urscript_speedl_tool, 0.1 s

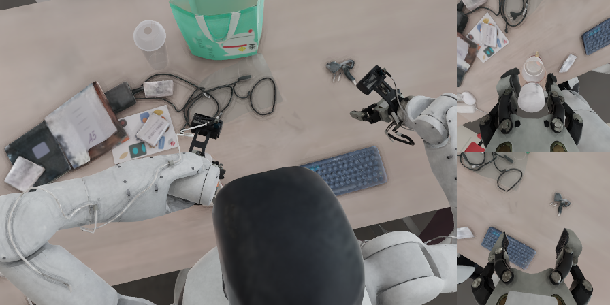R 368 1124 412, -44 77 46, 72 0 70, 101. L -54 1060 222, 8 94 33, 97 1 -26, 48. Camera 1332, 0 97 23, 100 0 0

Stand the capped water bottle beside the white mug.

speedl(in_tool([0.000, 0.000, 0.000, 0.00, 0.00, 0.00]), a=5) # right
rq_move(42) # right
speedl(in_tool([-0.164, -0.214, 0.022, 0.31, -0.08, -1.07]), a=5) # left
rq_move(178) # left
